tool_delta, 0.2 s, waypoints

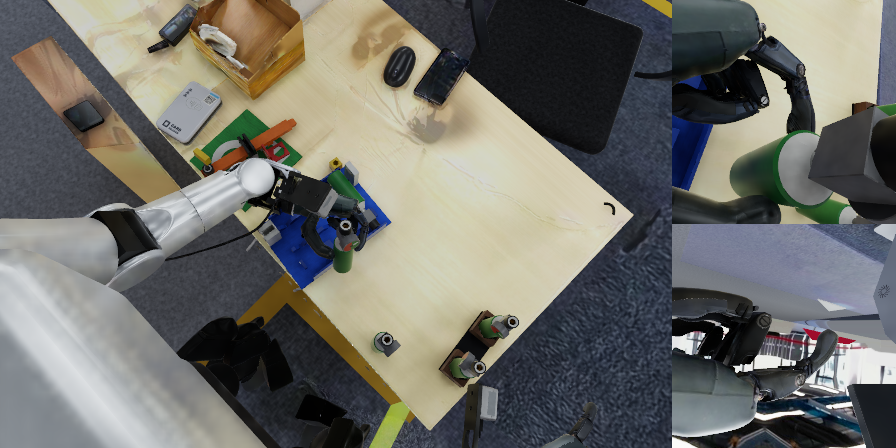R 312 728 -82, 48 82 32, 64 -57 52, 97, tips 24 51 126, -1 198 134, -23 94 76, -48 99 82, -69 120 74. L 14 740 188, 28 15 -95, -95 -9 -30, 33, tips 20 -63 79, 9 -139 139, -18 -102 65, -33 -120 76, -54 -128 64. Camera 901, 0 95 30, 100 0 0

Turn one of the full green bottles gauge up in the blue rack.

L508499505498512502467t500500500i500501500
